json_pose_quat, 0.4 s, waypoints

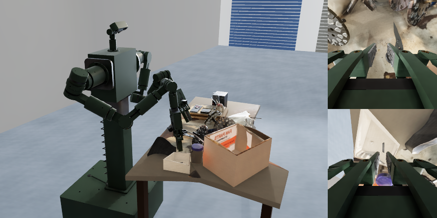R 522 -261 99, 14 1 -99, -53 85 -7, 17. L 449 177 88, 52 -16 -84, -31 -95 -1, 28. Camera 949 -1674 859, -32 88 -34, 94 34 0
{"right": {"position": [0.522, -0.261, 0.099], "rotation": [0.068, -0.275, 0.959, -0.015], "gripper": 0.017}, "left": {"position": [0.449, 0.177, 0.088], "rotation": [0.041, 0.947, -0.150, 0.281], "gripper": 0.028}}

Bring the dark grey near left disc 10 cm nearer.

{"right": {"rotation": [0.068, -0.275, 0.959, -0.016], "gripper": 0.018}, "left": {"position": [0.513, 0.287, 0.157], "rotation": [0.043, 0.951, -0.167, 0.256], "gripper": 0.033}}
